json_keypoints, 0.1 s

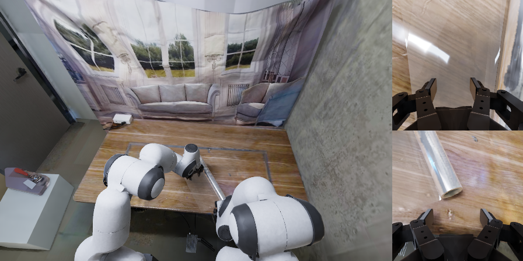R 322 -213 44, 59 -13 -80, 11 -97 24, 72. L 518 -11 19, 1 -6 -100, 52 -85 5, 50. Camera -54 -47 1145, 66 4 -75, 8 -100 2
{"right": {"points": [251.6, -196.9, 140.2, 317.3, -168.5, 33.5, 327.0, -257.2, 55.5]}, "left": {"points": [516.8, -4.2, 139.1, 535.8, -41.2, 21.2, 499.2, 18.5, 17.4]}}

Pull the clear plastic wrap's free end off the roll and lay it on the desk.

{"right": {"points": [251.5, -196.7, 140.1, 317.4, -168.5, 33.5, 326.9, -257.2, 55.5]}, "left": {"points": [511.1, -1.3, 138.3, 532.1, -36.7, 20.3, 496.1, 23.4, 16.7]}}
